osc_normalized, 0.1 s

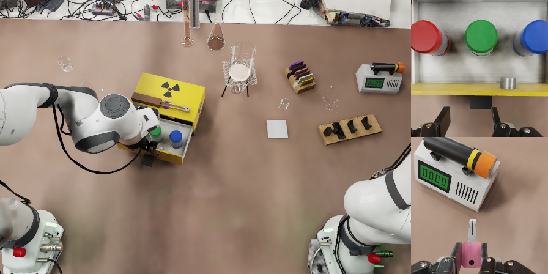R 551 -900 145, 24 12 -96, 44 -90 0, 25. L 256 176 148, 11 -2 -99, -25 -97 0, 51. Camera -198 -30 1184, 44 -1 -90, 2 -100 2

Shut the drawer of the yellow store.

[-0.003, 0.069, 0.010, -0.010, 0.020, -0.015, 1.00, 0.001, 0.001, -0.023, 0.000, 0.000, 0.000, -0.14]
